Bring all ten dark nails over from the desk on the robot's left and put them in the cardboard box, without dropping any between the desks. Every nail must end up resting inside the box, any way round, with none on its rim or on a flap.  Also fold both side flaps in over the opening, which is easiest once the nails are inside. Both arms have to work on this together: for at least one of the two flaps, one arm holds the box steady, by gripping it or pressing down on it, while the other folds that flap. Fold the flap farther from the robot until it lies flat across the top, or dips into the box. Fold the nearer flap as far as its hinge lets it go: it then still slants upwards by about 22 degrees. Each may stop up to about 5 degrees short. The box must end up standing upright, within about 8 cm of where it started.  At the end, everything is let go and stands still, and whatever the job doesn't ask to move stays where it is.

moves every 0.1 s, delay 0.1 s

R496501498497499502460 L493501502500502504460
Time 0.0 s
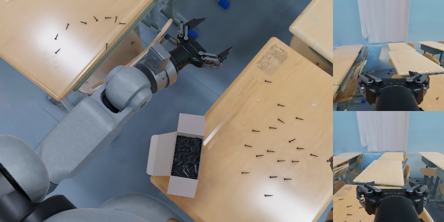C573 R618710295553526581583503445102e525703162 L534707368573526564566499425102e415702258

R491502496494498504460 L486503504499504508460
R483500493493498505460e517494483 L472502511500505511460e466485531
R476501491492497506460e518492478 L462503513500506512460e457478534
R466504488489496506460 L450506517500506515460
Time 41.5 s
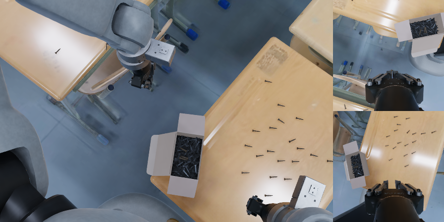C573 R550724264492597524590517460020e601664169 L491735337512599496468500405006e428587341

L542500442498503496495
L541501441497503497495
L537506447498502497495e551508502
L533512454499502497495e554509499
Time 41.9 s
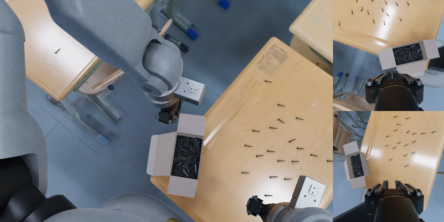C573 R550724264492597524590517460020e601664169 L509735314517598493466500406006e445589344

L522519467499502498495
L516523478
L508519491e524511499
L505513497e518504497
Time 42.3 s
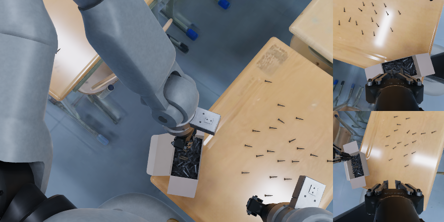C573 R550724264492597524590517460020e601664169 L517742302520598492464499407006e461595344

L501507502
L499503502
hold
hold
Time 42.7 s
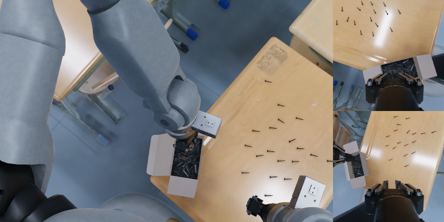C573 R550724264492597524590517460020e601664169 L518745302520598492464499407006e465596343

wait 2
L501500500500500499514
L500500500500500499509
L498493501499500500506
L497485501e497482495
L486478511500496500500e482474495
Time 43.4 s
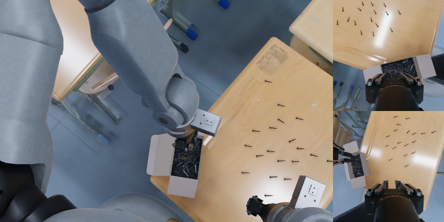C573 R550724264492597524590517460020e601664169 L517743302520598491464499407014e462594343

L474476517500492500500
L457483528500487501500
L446490535500485502500
L440496538499482502500
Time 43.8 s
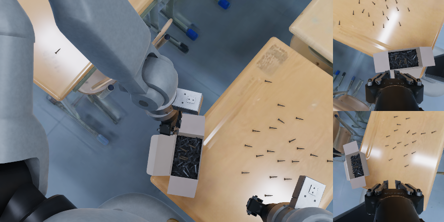C573 R550724264492597524590517460020e601664169 L501735314520598495481499402014e443585341

L441499540499480501500
L442500540499478501500
L443500542500477502500
L443500544500477502500
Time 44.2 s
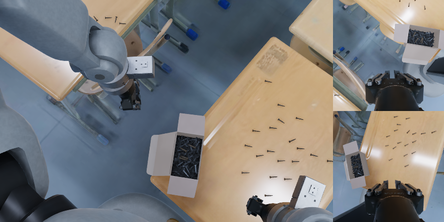C573 R550724264492597524590517460020e601664169 L479735328519598499508497400014e421582337

L443500544500476502500
L442500546501475502500
L442500546501476502500e475495483
L441501547501477502500e477498486
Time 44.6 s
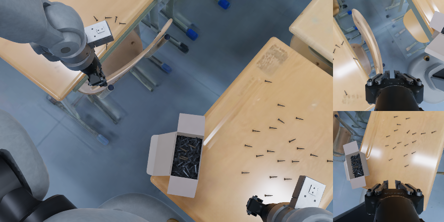C573 R550724264492597524590517460020e601664169 L456735345516599504542497409014e408578329

L441501547501478501500
L440502547501480501500
L439504547501481502500
L447514543501483502500
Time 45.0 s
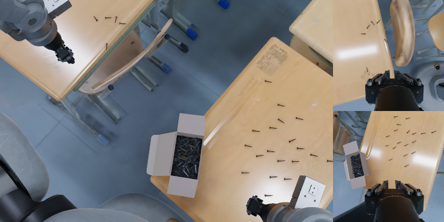C573 R550724264492597524590517460020e601664169 L431736362512599508567498426014e401579326

L454522537501485502500e482530504
L470528523500491501500e482534505
L482529515500496501500
L493522508
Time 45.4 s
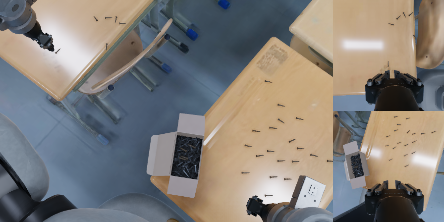C573 R550724264492597524590517460020e601664169 L416746373509599509579499439014e395589327

L497514505
L500505503
hold
hold
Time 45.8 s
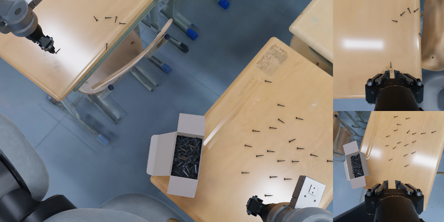C573 R550724264492597524590517460020e601664169 L415751375508599509580499440014e392596328

hold
L502505504
L503510507
L504513506
L503513505
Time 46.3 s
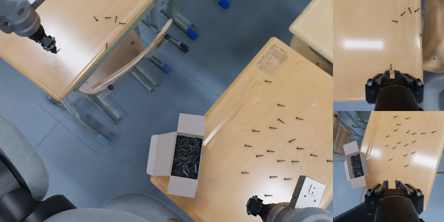C573 R550724264492597524590517460020e601664169 L416754376508599509579499439014e391600328

L502509503e499509502
L500506501e503503503
L500503502
L501502501
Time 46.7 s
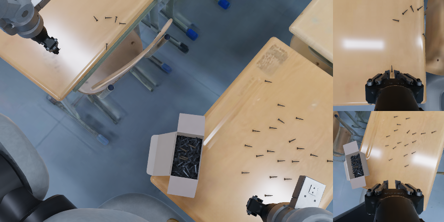C573 R550724264492597524590517460020e601664169 L416757377508599510580500439014e390604328

L501502500500500499495
L501502499500500499495
L500502499500500500487
L499502499500500500490e507497505
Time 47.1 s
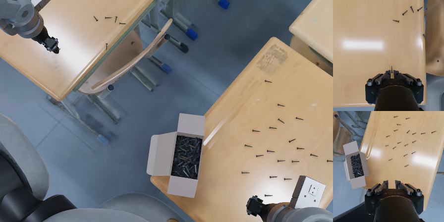C573 R550724264492597524590517460020e601664169 L416757377509599510580499439007e390604328

L500500499e509494506
L500499499
hold
hold
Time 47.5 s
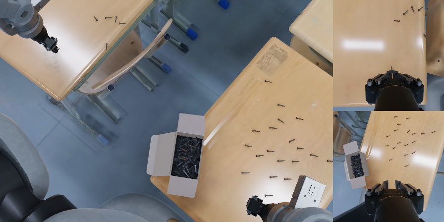C573 R550724264492597524590517460020e601664169 L416757377508599510580499440005e392603329

hold
hold
hold
hold
hold
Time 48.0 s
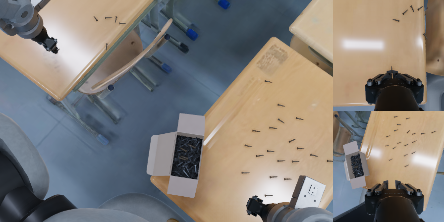C573 R550724264492597524590517460020e601664169 L416757377508599510580499439005e393602330

L501492500
L500484500
L503469497500502500496
L507459493500504500496
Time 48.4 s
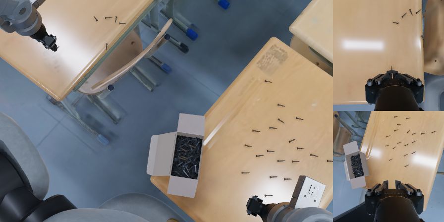C573 R550724264492597524590517460020e601664169 L416750377509599510579499439005e396594329

L522459479501508500496
L535464463500511499496
L546479449498515498496
L549492448499517499496
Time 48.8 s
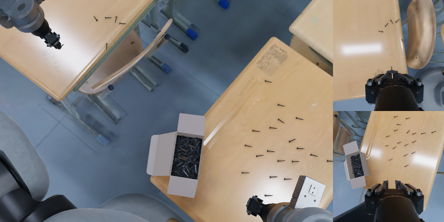C573 R550724264492597524590517460020e601664169 L427737368511599510571500429005e403580327

L553498446499518498496e497497497
L554499448499519498496e494503499
L553500448499519498496
L553499448500521498496
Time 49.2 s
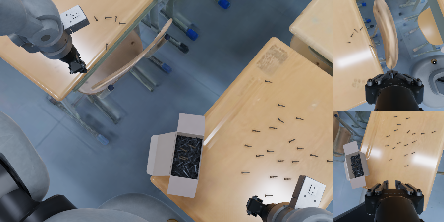C573 R550724264492597524590517460020e601664169 L450735347515599506547499412005e405578327

L551499447499522498496
L551500447499522498496
L551500449500521498496e513523519
L551499448499521498496
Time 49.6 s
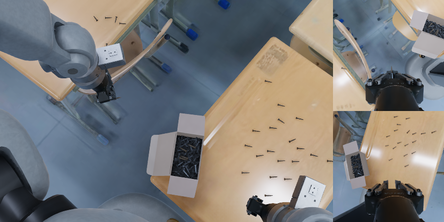C573 R550724264492597524590517460020e601664169 L468735329518598502521499402005e409583332

L551499449499521498496
L551499450500521498496
L550500449500519499496e578504520
L550501450500518499496e585502513
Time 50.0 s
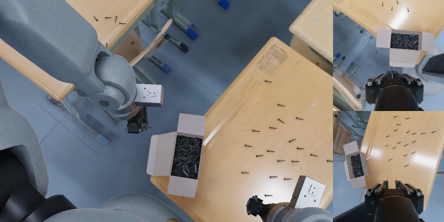C573 R550724264492597524590517460020e601664169 L492735307520598496488498401005e430591342

L545506456500517498496
L540512462500515498496
L529519476501511499496
L521523485501508499496e545516496
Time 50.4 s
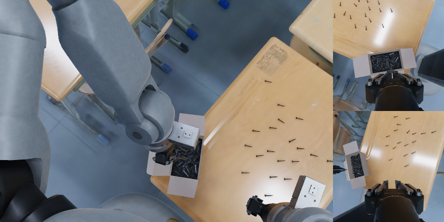C573 R550724264492597524590517460020e601664169 L507738292520598492469498405005e456594345

L511519495501504499496e529511496
L505513502
L501507504
L500503503
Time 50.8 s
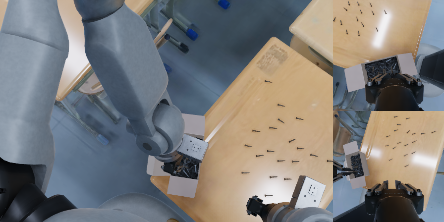C573 R550724264492597524590517460020e601664169 L511744288521597491463499407005e467599344

L501501503
L500501502
L500501502
L500501502
L500501502
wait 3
L500499500500500500514
L500499500500500500510
L500492502500500500507
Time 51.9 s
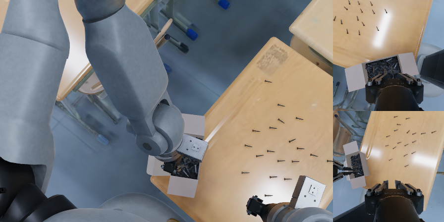C573 R550724264492597524590517460020e601664169 L511745289521597492464500407009e466599344

L499485503
L491479513500501501500
L484476523500502502500e476463493
L476482543502504503500e469462491
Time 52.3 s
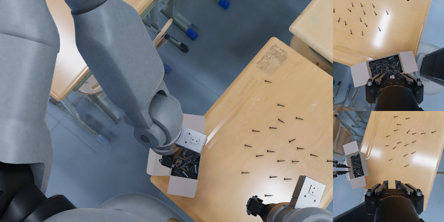C573 R550724264492597524590517460020e601664169 L509739293520598491462499407013e461592343

L469489555503505503500
L466496563504505504500
L467498562504506504500
L468500563504506504500
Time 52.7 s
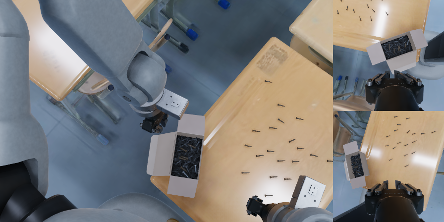C573 R550724264492597524590517460020e601664169 L494735317513599493452501412013e448579339

L468500564504506505500
L468500565505506505500
L468499565505507505500e486497498
L467499564505508505500e486501500
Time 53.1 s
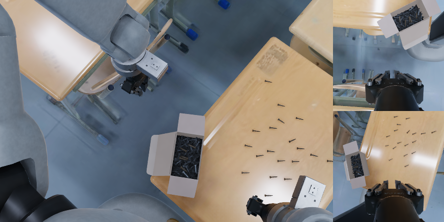C573 R550724264492597524590517460020e601664169 L482735339507600497444501417013e444575337

L468500565505507504500
L467500565504507504500
L466500565504507505500
L466500565505507505500
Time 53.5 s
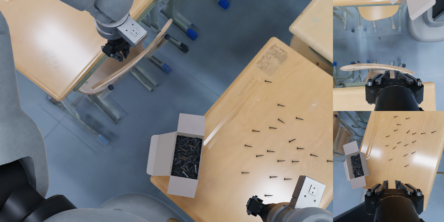C573 R550724264492597524590517460020e601664169 L468735364500600502433501425013e441577338

L466499564505507505500e490514507
L465502564504506504500e487519509
L468505563504505503500
L471514557504504503500
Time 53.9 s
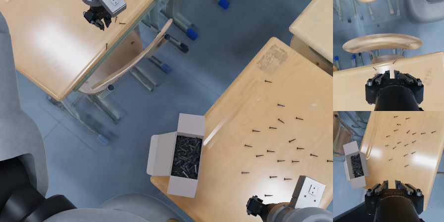C573 R550724264492597524590517460020e601664169 L453737391494599508425500434013e439585341

L474522548503504503500
L484527531502502502500
L493528520e500531510
L499521509e498522506
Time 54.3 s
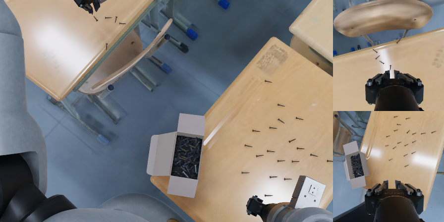C573 R550724264492597524590517460020e601664169 L445746404491599511422500437013e441594345

L499513504
L502505502
L502502500
L502500501
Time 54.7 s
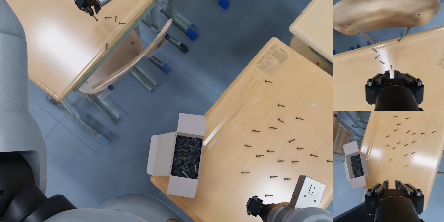C573 R550724264492597524590517460020e601664169 L444751405491599511422500437013e441600347

L502500500
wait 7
L501505499
L501510498
L500513498
L499513500
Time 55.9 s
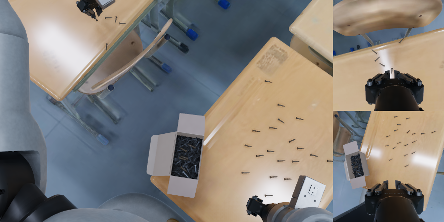C573 R550724264492597524590517460020e601664169 L445754404491599511423500437013e441602347

L499509501
L499506501
L500503502
L499502502
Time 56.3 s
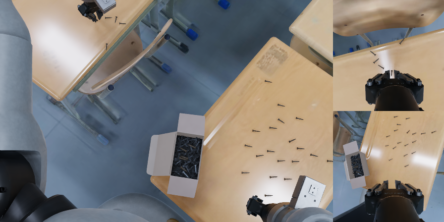C573 R550724264492597524590517460020e601664169 L445757404491599511423500437013e442605348

L499502502500500500495
L500502501500500500495
L500502500500500500487
L500501500500500500490
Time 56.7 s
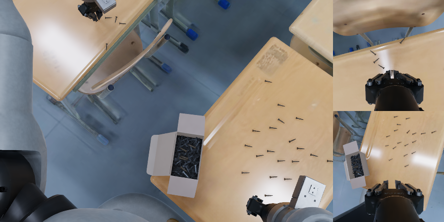C573 R550724264492597524590517460020e601664169 L445758405491599511423500437006e442605348

L500500500500500500495
L500498500500500500495
L500498500500500500495
hold
hold
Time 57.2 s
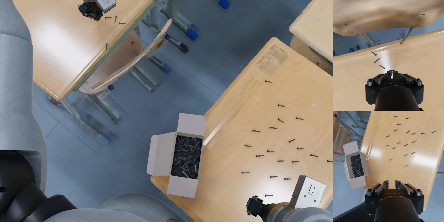C573 R550724264492597524590517460020e601664169 L445757405491599511423500437006e442604348

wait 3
L499493500
L499485500
L502470496
L504460491499499499495
L516459474498497498495
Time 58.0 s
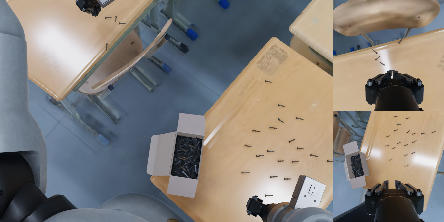C573 R550724264492597524590517460020e601664169 L446745404492599511423500436006e439595345

L524463457498495497495
L533479442496495496495e483471486
L535492437496495496495e485483491
L537500434495494495495
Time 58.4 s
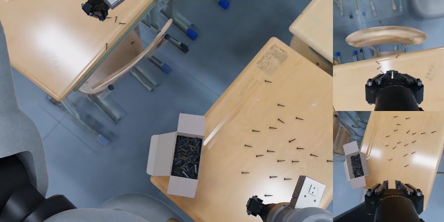C573 R550724264492597524590517460020e601664169 L456735388494600508428502430006e434583341

L539500436495493495495
L537500437496493495495
L538499437496494495495
L537500436495493495495e489508502
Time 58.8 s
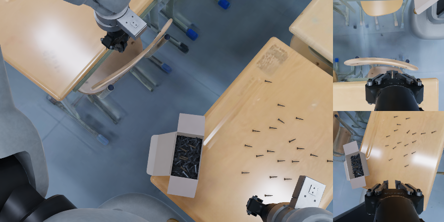C573 R550724264492597524590517460020e601664169 L471735363501600503437503423006e432581339

L537500438495493495495e490512504
L536500437495493495495
L536500437496493495495
L535500437496493495495
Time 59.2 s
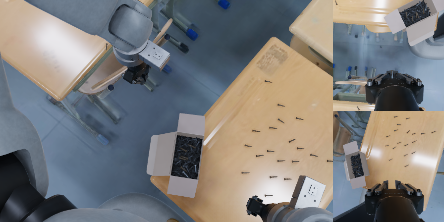C573 R550724264492597524590517460020e601664169 L486735340508600498447503415006e431584340

L535500436495494495495e524508507
L535500438495494496495e535507507
L534501439496495496495
L531507445497495496495
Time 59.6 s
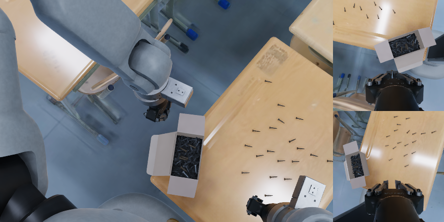C573 R550724264492597524590517460020e601664169 L503735312516598494459501409006e442590344

L527512449497496497495e548516504
L519518464498497498495e549512500
L512522477499498498495
L505519490
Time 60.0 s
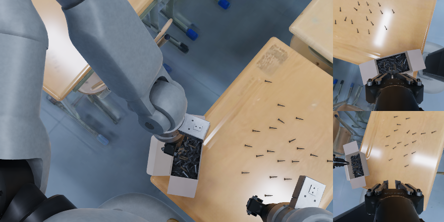C573 R550724264492597524590517460020e601664169 L511740298520598492463500407006e456596345

L504513496e519505498
L504507501e514498497
L500503503
L501501503
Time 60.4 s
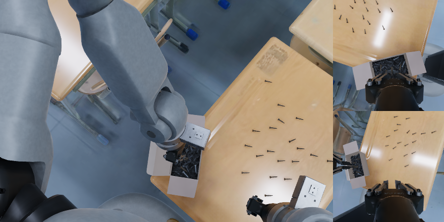C573 R550724264492597524590517460020e601664169 L512745295520598491464499407006e462599345

L502500502
L502500501
L502500501
hold
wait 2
